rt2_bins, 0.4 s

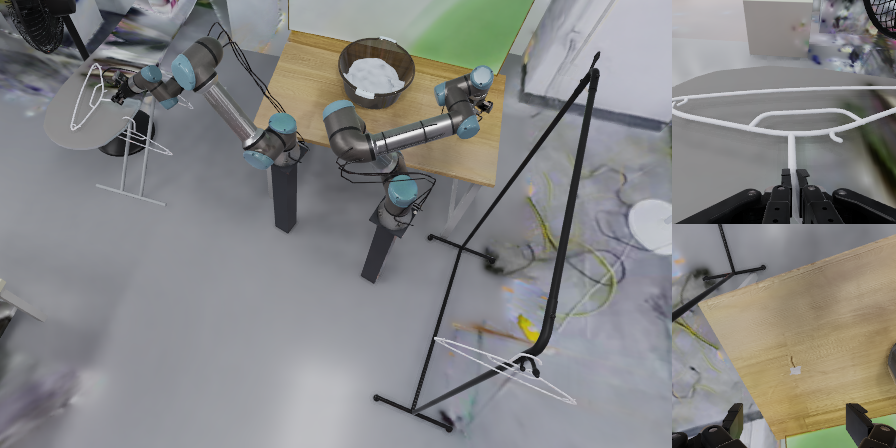R 372 -355 403, 46 1 -89, 0 100 1, 87. L -215 1089 39, -32 68 -66, 90 43 0, 8. Camera -1050 -474 1805, 43 18 -89, 52 -85 8

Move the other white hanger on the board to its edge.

0 128 128 128 128 128 128 1 128 128 129 128 128 128 254
